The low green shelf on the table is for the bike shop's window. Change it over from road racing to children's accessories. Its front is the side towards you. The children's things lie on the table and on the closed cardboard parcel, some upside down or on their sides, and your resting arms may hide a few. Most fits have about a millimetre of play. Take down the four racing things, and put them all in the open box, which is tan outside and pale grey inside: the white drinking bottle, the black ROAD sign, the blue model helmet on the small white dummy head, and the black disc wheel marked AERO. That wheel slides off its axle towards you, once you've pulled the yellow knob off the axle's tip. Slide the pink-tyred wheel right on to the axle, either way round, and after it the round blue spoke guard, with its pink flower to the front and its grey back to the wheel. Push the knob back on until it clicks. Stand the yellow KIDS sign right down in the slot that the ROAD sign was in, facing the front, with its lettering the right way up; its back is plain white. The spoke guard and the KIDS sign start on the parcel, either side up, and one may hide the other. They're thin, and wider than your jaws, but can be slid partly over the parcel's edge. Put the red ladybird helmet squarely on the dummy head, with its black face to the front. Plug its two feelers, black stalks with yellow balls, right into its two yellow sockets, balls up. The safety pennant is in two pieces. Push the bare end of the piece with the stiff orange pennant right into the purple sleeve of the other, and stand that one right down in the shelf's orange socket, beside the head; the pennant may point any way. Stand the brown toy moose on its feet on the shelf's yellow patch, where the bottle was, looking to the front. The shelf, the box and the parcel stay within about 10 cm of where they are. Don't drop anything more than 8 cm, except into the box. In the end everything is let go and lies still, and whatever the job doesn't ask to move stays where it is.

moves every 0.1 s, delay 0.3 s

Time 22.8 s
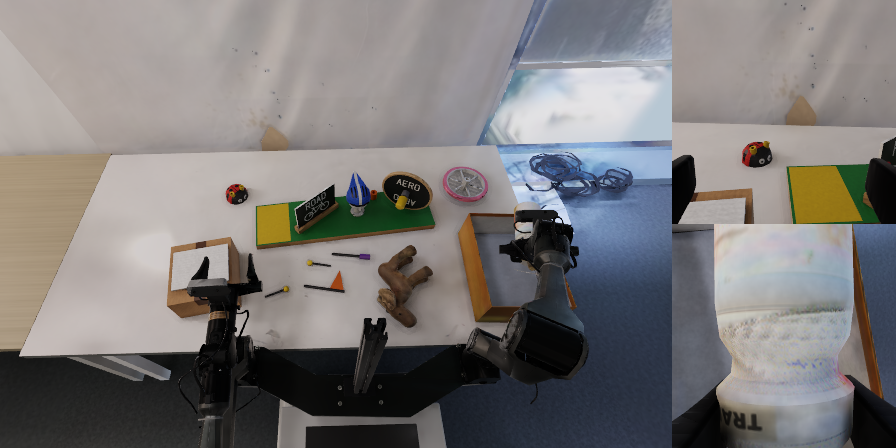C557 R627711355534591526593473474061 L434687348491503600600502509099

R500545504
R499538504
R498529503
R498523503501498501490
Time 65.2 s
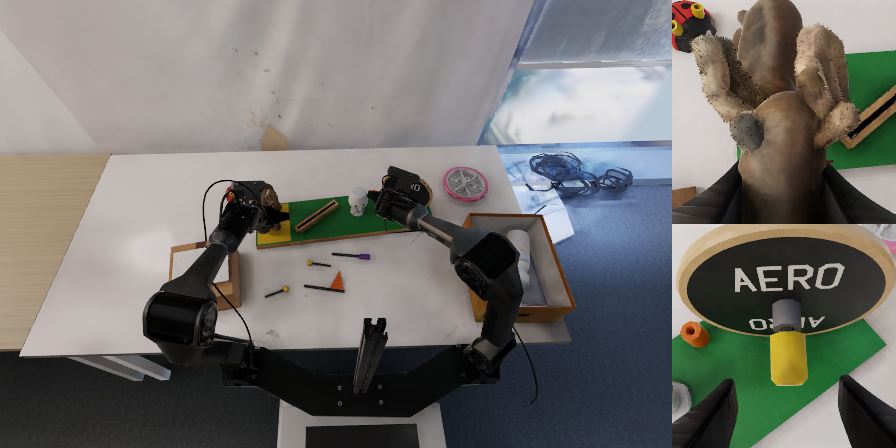C557 R545709404528576558590499457058 L448701387498583556600500503035

hold
L499502501500502500490
L498505501500504499490
L498506501500504499490
L498508500500504499490
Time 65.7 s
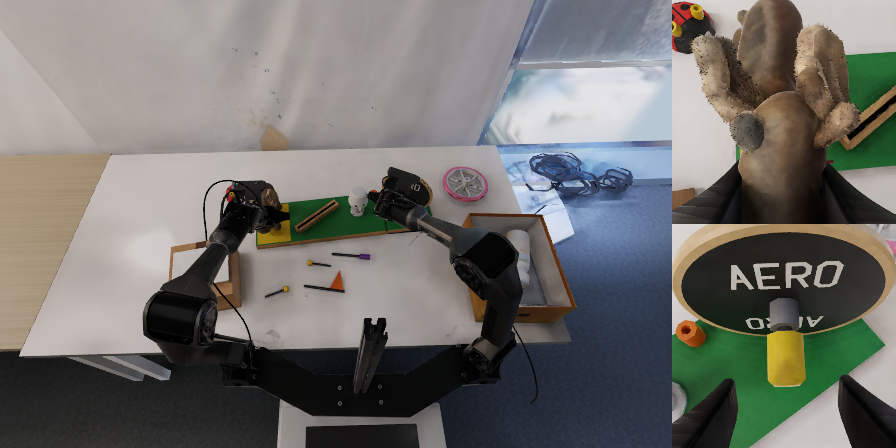C557 R545709404528576558590499457058 L448702387499582557600500502035

L498509500500503499490
L498507500
L499507500
L499507500
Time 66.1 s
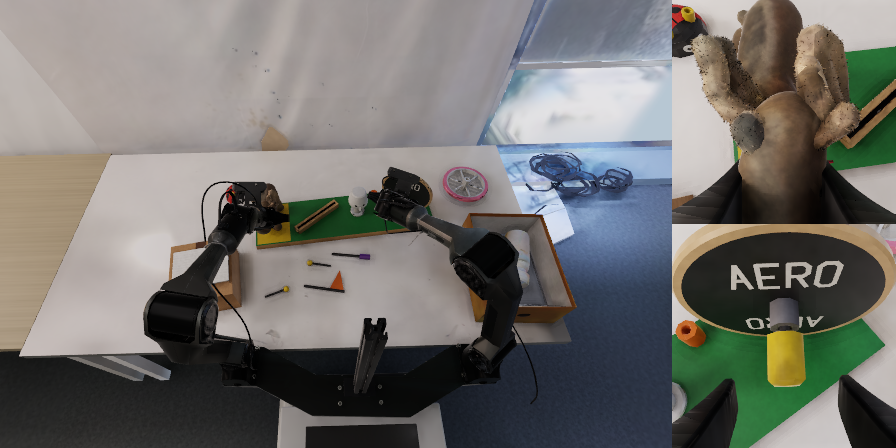C557 R545709404528576558590499457058 L448704387502582557600500497035

L499505499
L499503499
L498502499
L498502499
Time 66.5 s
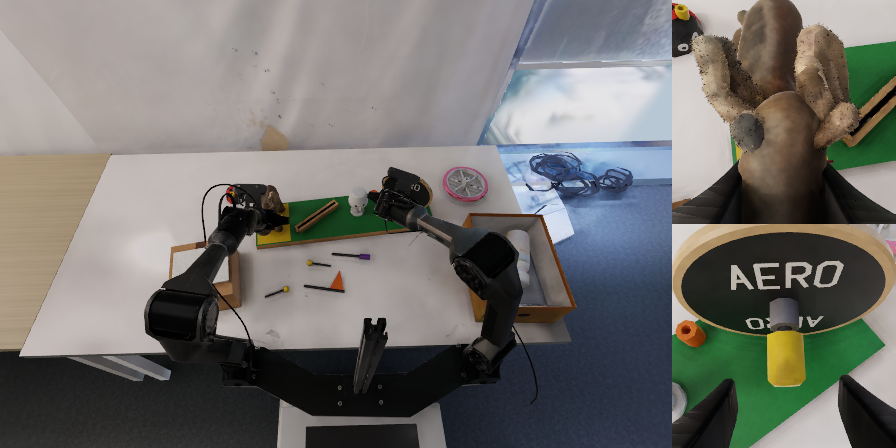C557 R545709404528576558590499457058 L448706387502582557600500496035

L498501499
hold
hold
hold
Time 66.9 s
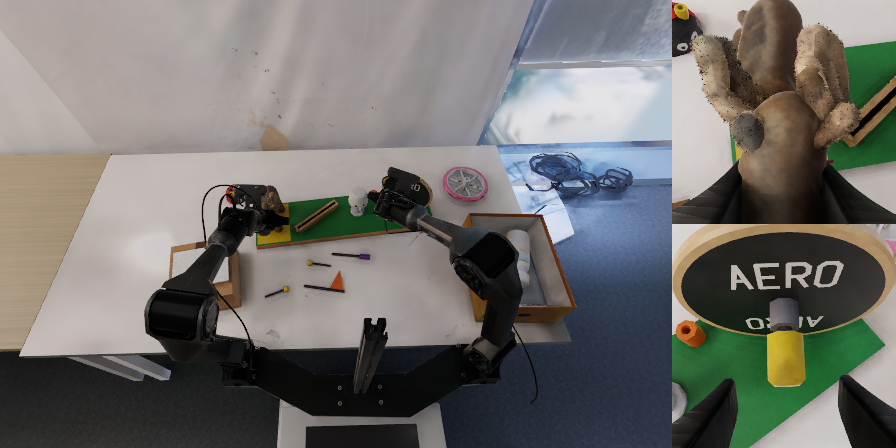C557 R545709404528576558590499457058 L447706387502582557600500496035

hold
hold
R502506504 L500501499499501500525
R504511509 L500501499499501500525
